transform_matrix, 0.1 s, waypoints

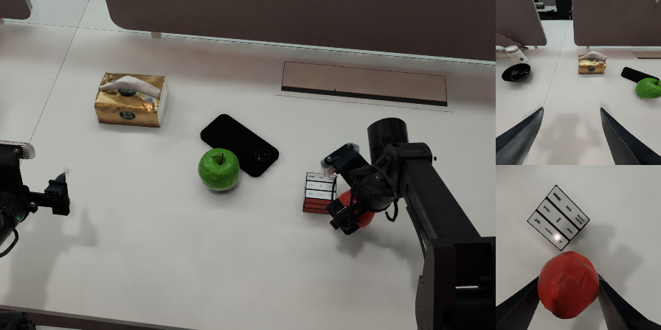R 320 -231 66, 19 18 -97, 68 -73 0, 72. L 267 322 166, 88 1 -48, 0 -100 0, 88. Camera -180 -91 960, 54 6 -84, 12 -99 0
right matrix: 0.705 0.682 0.193 0.320 0.659 -0.731 0.175 -0.231 0.261 0.004 -0.965 0.066; gripper: 0.072
left matrix: 0.475 0.005 0.880 0.267 -0.001 -1.000 0.006 0.322 0.880 -0.004 -0.475 0.166; gripper: 0.088

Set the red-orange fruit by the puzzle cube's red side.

right matrix: 0.752 0.631 0.194 0.308 0.610 -0.776 0.162 -0.204 0.252 -0.004 -0.968 0.097; gripper: 0.032
left matrix: 0.483 0.005 0.876 0.267 -0.003 -1.000 0.008 0.322 0.876 -0.006 -0.483 0.166
